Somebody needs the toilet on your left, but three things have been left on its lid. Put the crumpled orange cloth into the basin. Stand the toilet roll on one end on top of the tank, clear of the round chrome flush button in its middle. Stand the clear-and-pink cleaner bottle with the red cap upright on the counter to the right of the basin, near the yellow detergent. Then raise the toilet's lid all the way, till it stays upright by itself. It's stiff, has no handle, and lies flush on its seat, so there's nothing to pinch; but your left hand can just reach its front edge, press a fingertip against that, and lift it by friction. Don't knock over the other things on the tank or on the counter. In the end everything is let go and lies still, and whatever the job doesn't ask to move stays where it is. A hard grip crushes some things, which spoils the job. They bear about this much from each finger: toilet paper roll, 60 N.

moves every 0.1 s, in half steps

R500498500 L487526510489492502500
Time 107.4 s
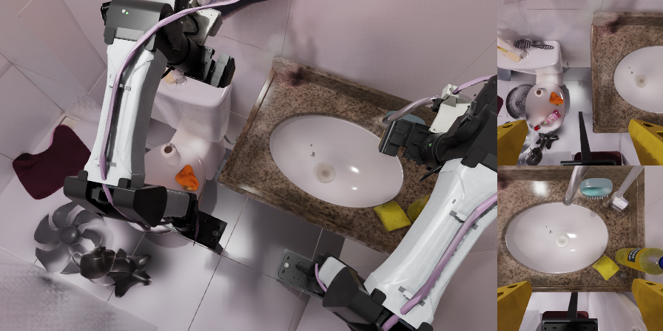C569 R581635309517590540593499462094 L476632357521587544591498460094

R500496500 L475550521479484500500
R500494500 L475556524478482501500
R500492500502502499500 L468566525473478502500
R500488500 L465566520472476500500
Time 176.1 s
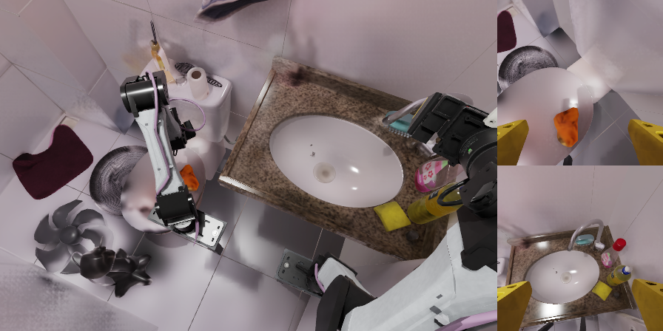C569 R577595300540563567586501448094 L426759381474582551588499547093

L500596433461494472500
L503598434461492472500
L507594436462492471500
L510592437463492473500
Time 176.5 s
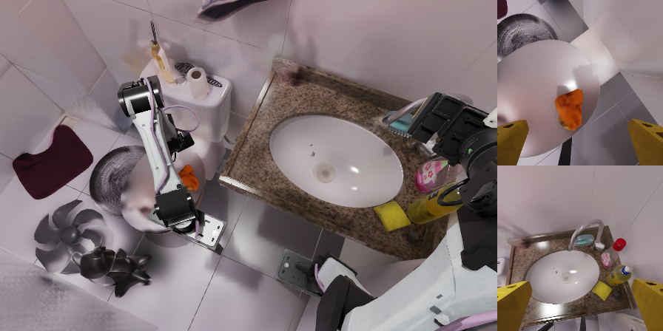C569 R577595300540563567586501448094 L424773375482591536587498550093

L512592437464492474500
L516592435464490477500
L519590433464490477500
L521588432464490477500
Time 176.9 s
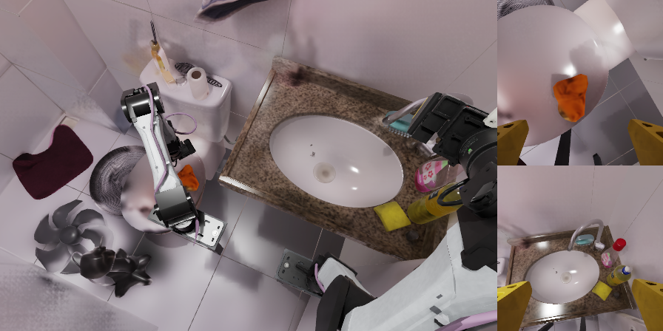C569 R577595300540563567586501448094 L425788370488597523585497552093

L519582433465490479500
L517558442472490484500
L520546442473490485500
L519536445476490486500
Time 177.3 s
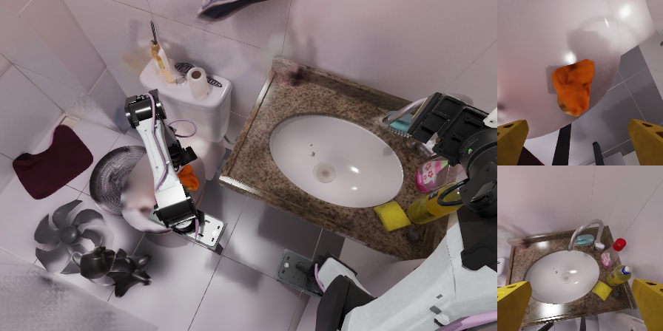C569 R577595300540563567586501448094 L426798365493599514584499554093

L517536453479490487500
L518534451479492487500
L518528451480492489500
L515522454480492489500
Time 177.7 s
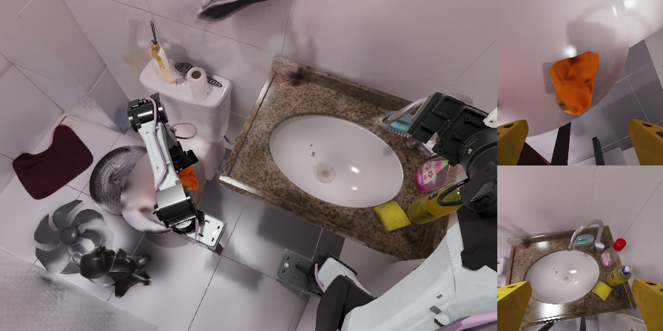C569 R577595300540563567586501448094 L427802363495599509583499555093

L514518457482492489500
L512516461483492491500
L513512462485492490500
L513512462483492491500
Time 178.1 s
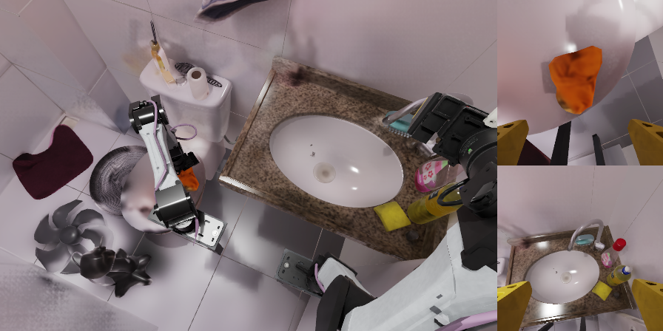C569 R577595300540563567586501448094 L427805361496600506583500556093

L513512462483492491500
L511510463486492492500
L513506462486492492500
L513502462486494492500
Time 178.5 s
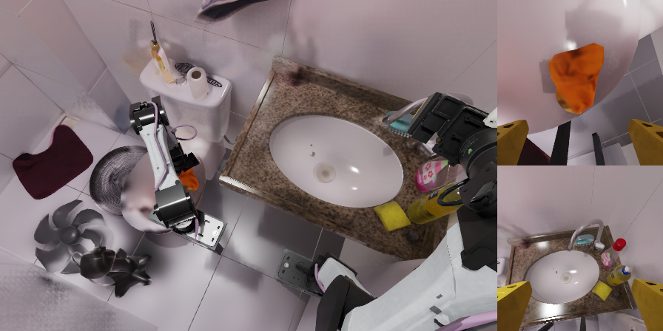C569 R577595300540563567586501448094 L427806361497600505583500556093

L511502466489494493500
L512500468489494493500
L512500468489494493500
L511500471490494494500
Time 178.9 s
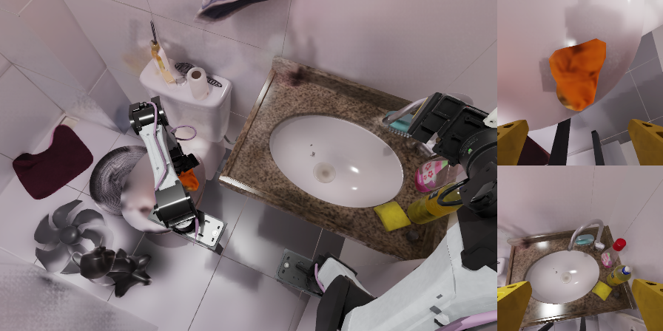C569 R577595300540563567586501448094 L428806359498600502582500558093

L509500476491496496500
L506500487494498497500
L501500495
hold
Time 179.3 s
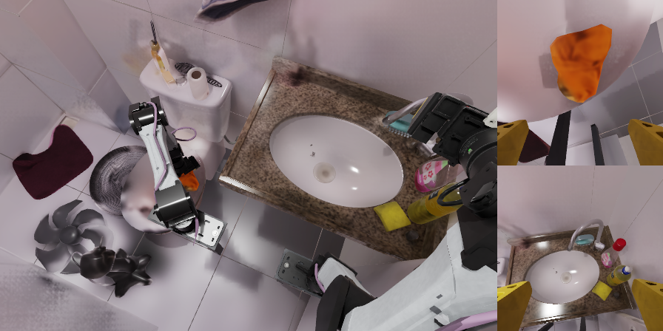C569 R577595300540563567586501448094 L429806356500600498581501559093

L498500504
L497500506
L497500506
L499500505
L499500505
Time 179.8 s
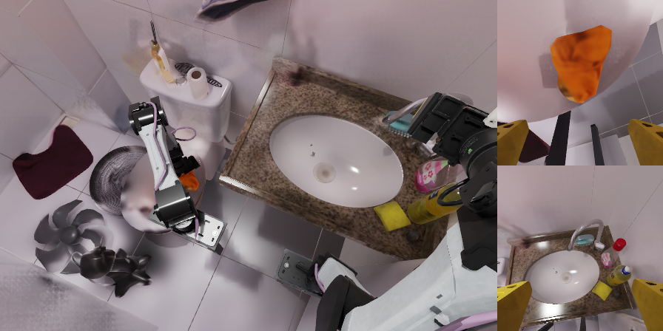C569 R577595300540563567586501448094 L429806356500600499581501559093

hold
hold
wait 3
L498530501503500501500
L495560503505500501500
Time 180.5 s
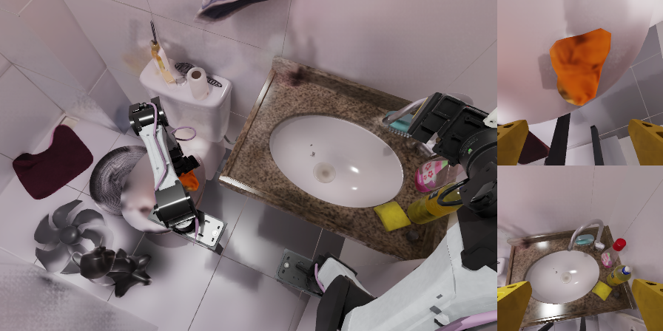C569 R577595300540563567586501448094 L428809357500600500581500559093

L496564500
L497568495504500502500
L496562500
L491560512506500503500
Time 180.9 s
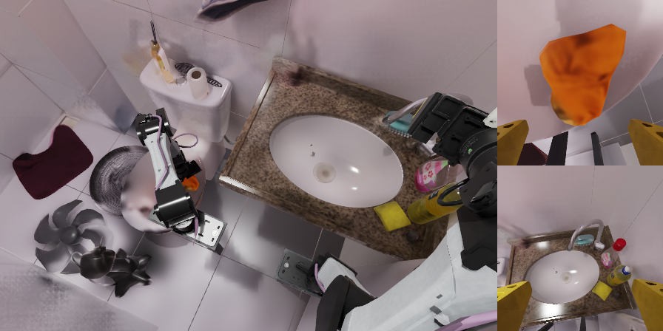C569 R577595300540563567586501448094 L428821357499600501581500559093

L493540508
L497532502
L496528500
L497528502
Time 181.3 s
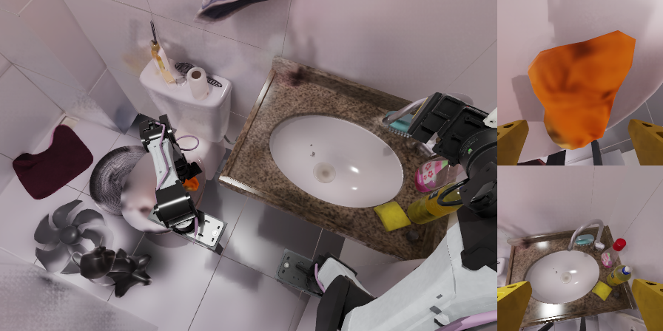C569 R577595300540563567586501448094 L428827358498600503581499559093

L498526497
L499516494
L499514494
L498512497
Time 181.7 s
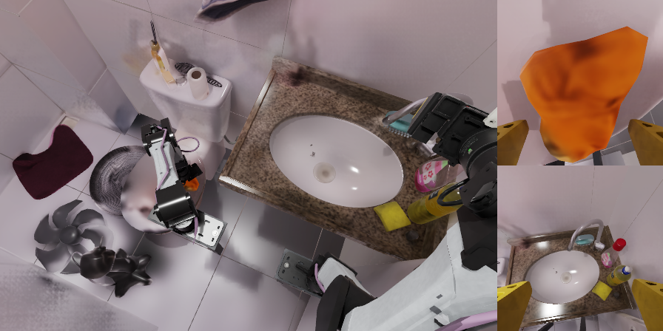C569 R577595300540563567586501448094 L428830357499600503580499559093

L497516499
L499518498
L500516496
L500510496500502500460
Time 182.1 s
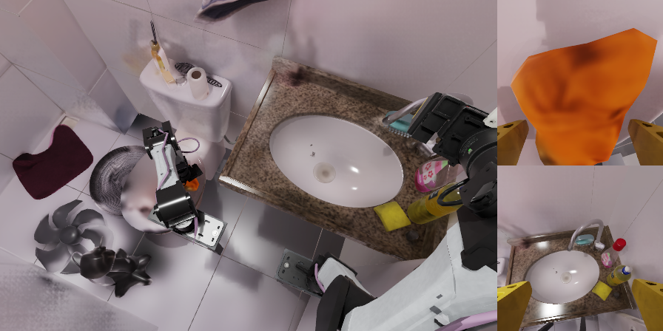C569 R577595300540563567586501448094 L428832358498600503580499559089

L500502496500502500460
L499500498500502500460
L498500497500502500460
L498500497500502500460
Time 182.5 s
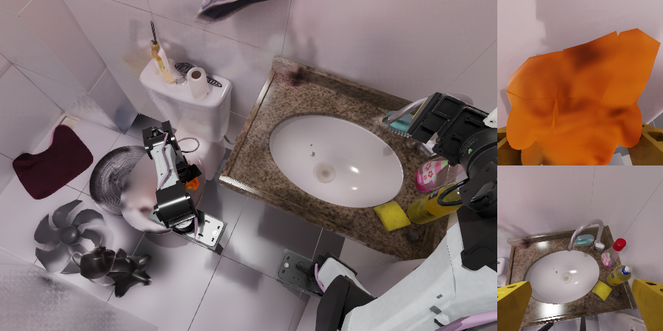C569 R577595300540563567586501448094 L428832358499600503580499559081

L499504494500502500460
L502506487498502501460
L501504490498502501460
L497500499501502502466
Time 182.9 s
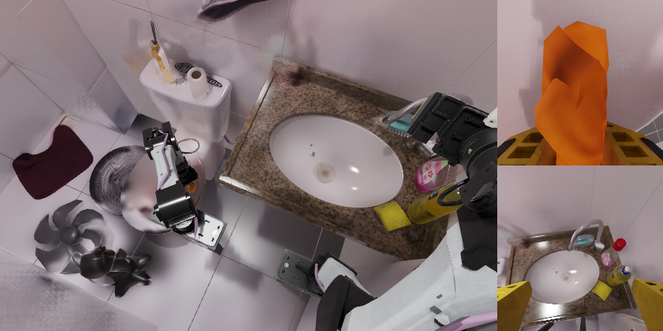C569 R577595300540563567586501448094 L428833357500600503581498559033

L497498502501500502467
L497498502501500502467
L497498502
L498498504
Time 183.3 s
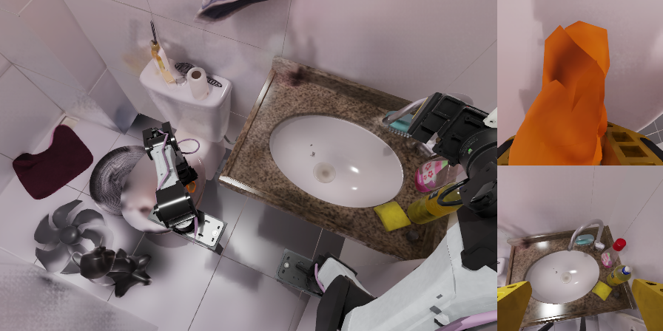C569 R577595300540563567586501448094 L428833357499600503581498559033

hold
L498498504
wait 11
L499478503
L500458504
L497418518
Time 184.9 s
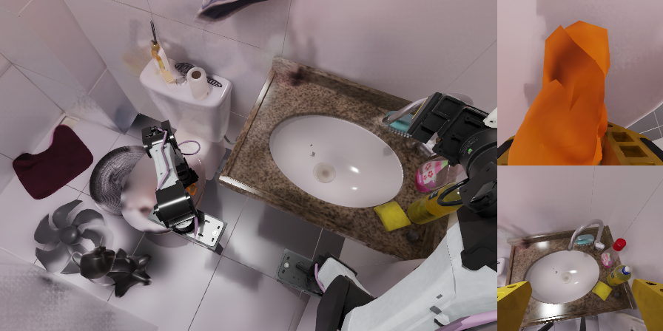C569 R577595300540563567586501448094 L430830352501600499581500559033

L488386546506502503490
L479360576515504505490
L478350594518506508490
L486352596518508508490
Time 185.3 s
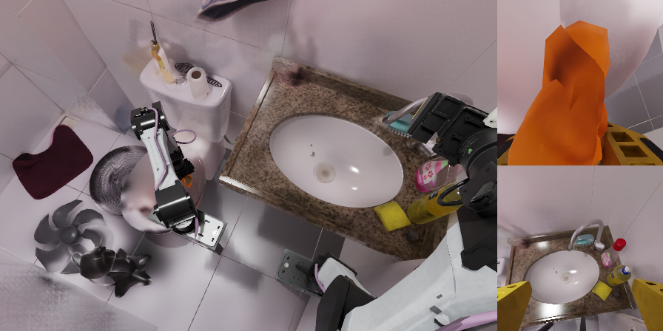C569 R577595300540563567586501448094 L428809359500600502581499559033

L499358586515512505490
L511364579512514505490
L517368573509514504490
L526366568508516502490
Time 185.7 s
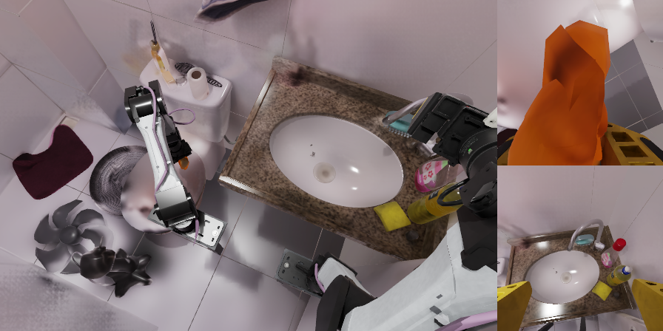C569 R577595300540563567586501448094 L428790370497600508584498554033

L528364565508516502490
L535360553508518502490
L539358547508518502490
L546358536508518502490
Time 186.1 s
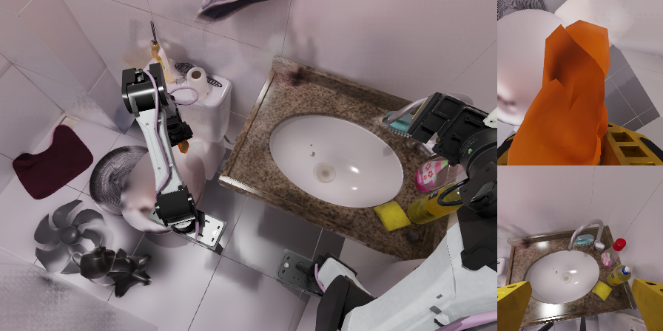C569 R577595300540563567586501448094 L433765381496599515589496546033

L549356529508518502490
L553356516508518502490
L557356506508520502490
L561360495508522502490
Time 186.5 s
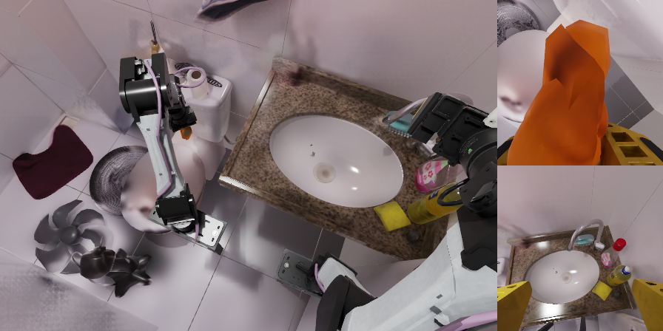C569 R577595300540563567586501448094 L441742384497598521592495538033

L566364487508522502490
L575370478508526502490
L581374472507528500490
L590382464507532500490
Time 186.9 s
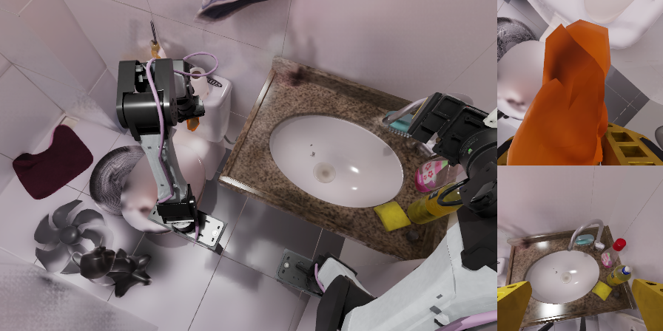C569 R577595300540563567586501448094 L452720381499596527597494525033

L594388459507534500490
L601398451505538501490
L604406444504540500490
L595422448503538501490
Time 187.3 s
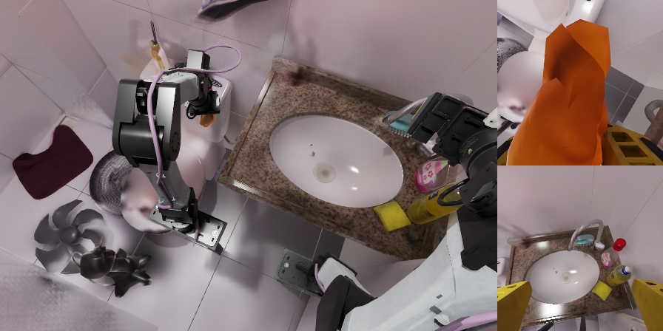C569 R577595300540563567586501448094 L469703375505594532600493505033

L585436451503534501490
L576450456500532500490
L575456459500532500490
L573454462502532499490
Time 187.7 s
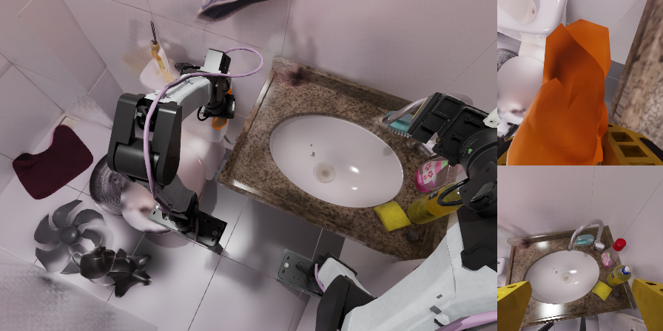C569 R577595300540563567586501448094 L481696368509595530599494488033

L579452468504534500490
L583446475506534499490
L586444481507536496490
L588446484507536496490
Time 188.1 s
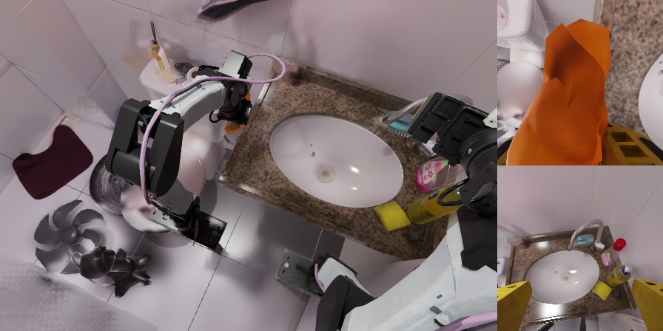C569 R577595300540563567586501448094 L493691362514595528595495470033

L588450481507536496490
L590452480507536496490
L592460479505534497490
L594466478503534498490
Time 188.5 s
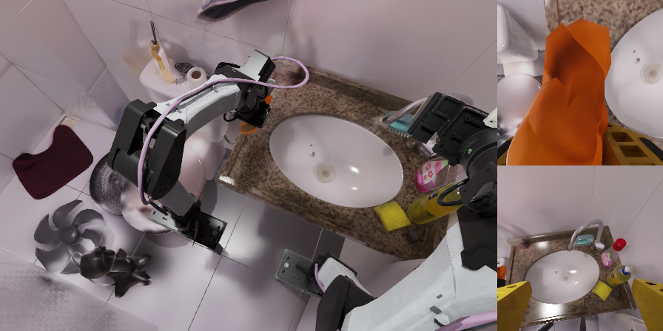C569 R577595300540563567586501448094 L504687358518595527589495455033

L595474480502534499490
L594486478500532500490
L593492477500532500490
L594494476499532498490
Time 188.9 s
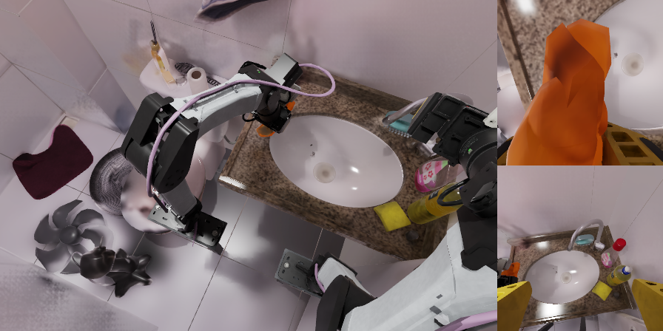C569 R577595300540563567586501448094 L519685353522595522579496439033

L593502474499530498490
L593510474499530498490
L591518470499528498490
L590530471501526497490
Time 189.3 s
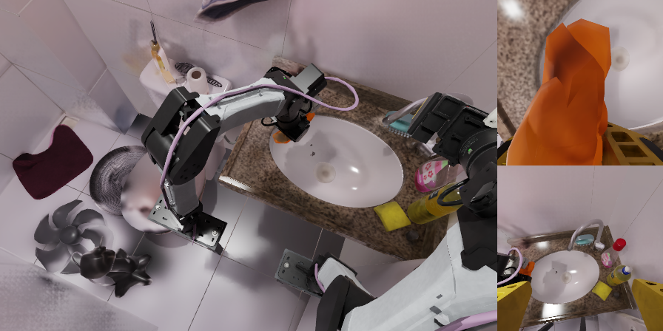C569 R577595300540563567586501448094 L530687348522596518571497429033

L586538473500524496490
L585542476501522495490
L582548483502518492490
L580554486504514491490
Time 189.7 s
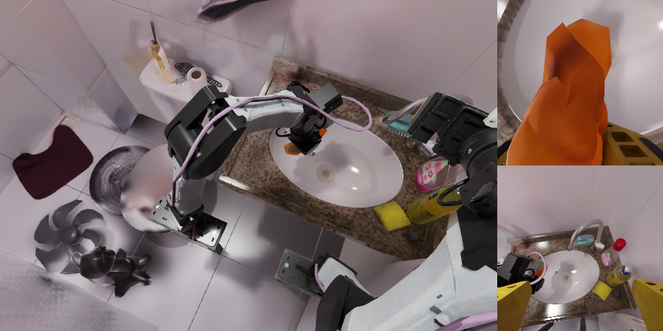C569 R577595300540563567586501448094 L540697342521597513562497422033

L576558491505512488490
L568568493503510489490
L561574495504508491490
L554582494502506492490
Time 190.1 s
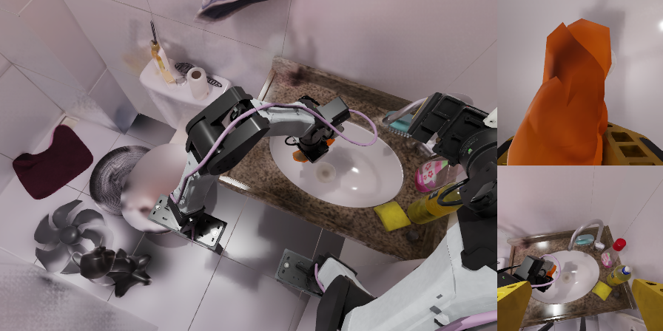C569 R577595300540563567586501448094 L547707341523597513558497419033

L547588494502504492490
L543590494502502492490
L542586497502500492490
L536560498502500492490
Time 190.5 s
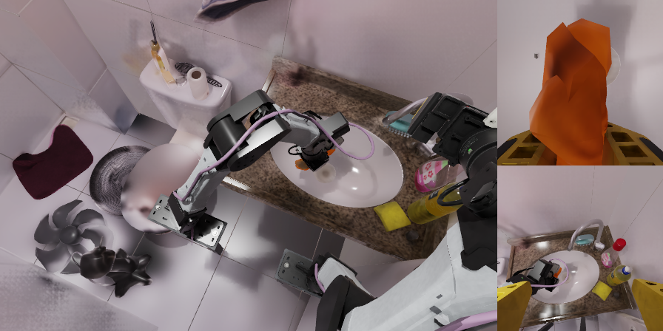C569 R577595300540563567586501448094 L551721339523597512557497418033

L536550498502500492490
L534544499502500492490
L532546500502500492490
L529546497500500493490
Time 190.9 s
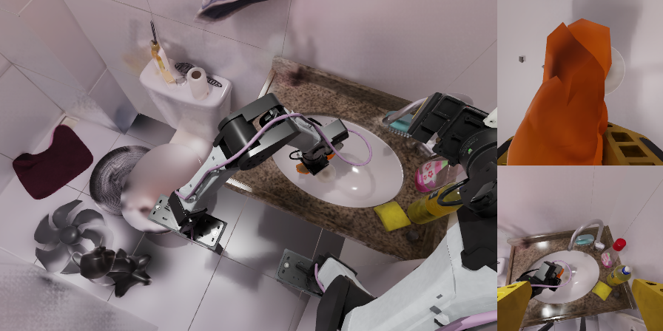C569 R577595300540563567586501448094 L553730339523597512557497418033

L530536499502498492490
L531526501502498492490
L530522499502500492490
L528520500501500495490
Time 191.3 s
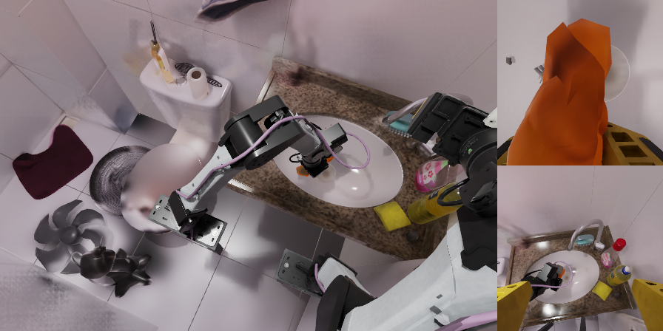C569 R577595300540563567586501448094 L554734339524596512557496418032

L528518500501500495490
L528518500501500495490
L528518500503500494490
L526514501503500494490
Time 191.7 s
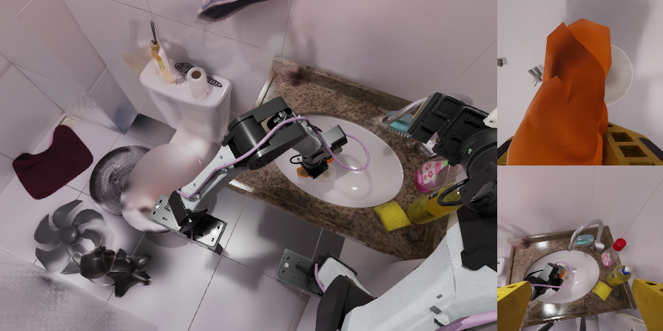C569 R577595300540563567586501448094 L554736339524596512557496418032

L526508501501500495490
L524504502501500495490
L523502500501500495490
L521504500
